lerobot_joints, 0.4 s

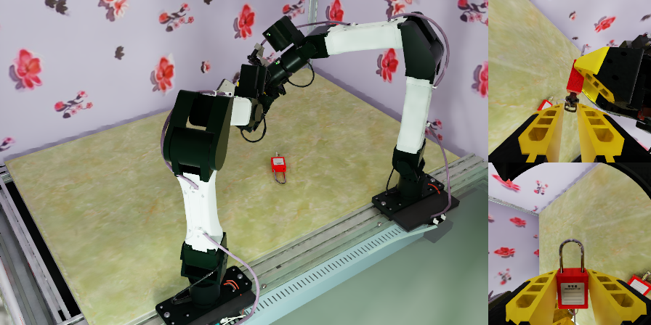R joints 30 92 75 -28 -17 47, 369 -48 211, 45 58 -68, -2 -75 -66, 38. L joints -52 86 57 -1 -9 -66, 307 -28 207, 67 -55 -50, 2 -66 75, 18. Camera -653 644 900, 67 -45 -59, -56 -83 0
{"right_j1.pos": 29.9, "right_j2.pos": 92.1, "right_j3.pos": 75.0, "right_j4.pos": -27.9, "right_j5.pos": -17.4, "right_j6.pos": 46.5, "right_grip.pos": 41, "left_j1.pos": -51.9, "left_j2.pos": 85.5, "left_j3.pos": 57.1, "left_j4.pos": -1.3, "left_j5.pos": -9.4, "left_j6.pos": -65.7, "left_grip.pos": 19}

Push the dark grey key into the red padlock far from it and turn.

{"right_j1.pos": 30.2, "right_j2.pos": 94.2, "right_j3.pos": 75.2, "right_j4.pos": -29.3, "right_j5.pos": -17.9, "right_j6.pos": 45.9, "right_grip.pos": 0, "left_j1.pos": -53.6, "left_j2.pos": 84.0, "left_j3.pos": 56.2, "left_j4.pos": -6.2, "left_j5.pos": -11.7, "left_j6.pos": -66.1, "left_grip.pos": 32}
